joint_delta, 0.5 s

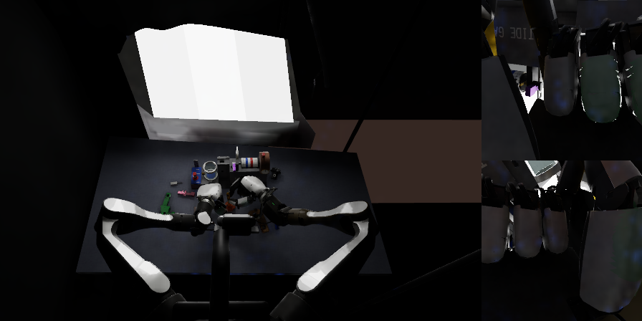R joints -43 -76 62 23 45 -42, 407 21 91, -16 96 -21, -98 -18 -7, 8, tips 30 89 67, 32 55 71, 19 75 5, 35 73 -7, 50 72 -24. L joints 39 -76 50 99 64 -73, 408 52 25, 19 -75 -63, 96 26 -2, 22, tips 39 -102 66, 38 -54 68, 19 -76 8, 34 -74 -5, 46 -74 -24. Camera -130 -3 1137, 57 -1 -82, 0 -100 2

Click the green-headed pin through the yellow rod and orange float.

R494501501495493499492t500501500i500500500 L514530485509493488507t500500500i500500500m500500500
